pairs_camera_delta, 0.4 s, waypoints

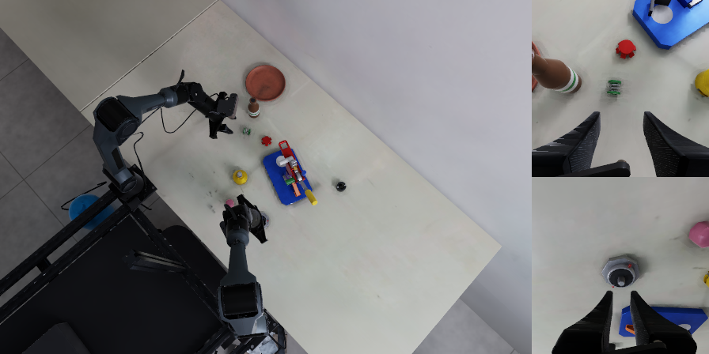R -27 137 1275, 23 14 96, -47 -85 24, 20. L -121 -182 1355, 49 33 81, -18 94 -28, 49. Camera 1337, 0 -27 -96

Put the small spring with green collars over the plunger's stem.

R: position x=+0 y=+0 z=+0 grip=-1 | L: position x=+18 y=-4 z=+29 rotation rx=+0.4 ry=+1.8 rz=+4.2 grip=-1
